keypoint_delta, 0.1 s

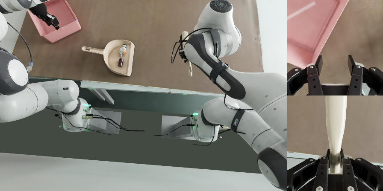R 234 752 389, -4 100 -2, 100 4 2, 21. L -493 761 599, 4 100 -1, 88 -4 -48, 54. Camera 926, 1 97 26, 100 -1 0

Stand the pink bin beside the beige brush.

R549495491528501505486498505 L470501527517498508499503489
